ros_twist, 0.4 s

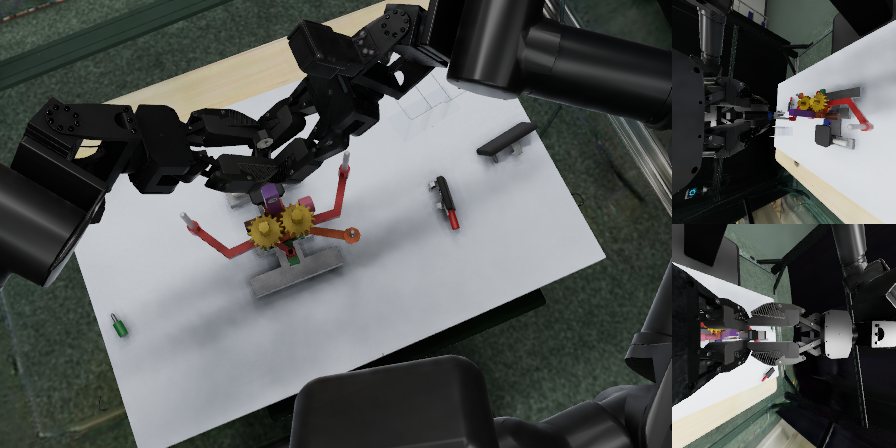R 444 -2 272, -4 79 -61, 100 0 -8, 18. L 445 0 309, -7 -79 -61, 100 -1 -9, 27. Camera 131 40 1046, 25 -12 -96, -39 -92 1

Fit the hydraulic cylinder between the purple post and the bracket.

right_twist: {linear: {x: 0.000, y: 0.000, z: 0.000}, angular: {x: 0.00, y: 0.00, z: 0.00}}
right_gripper: {position: 0.000}
left_twist: {linear: {x: 0.003, y: 0.050, z: 0.041}, angular: {x: 0.00, y: 0.00, z: 0.00}}
left_gripper: {position: 0.028}
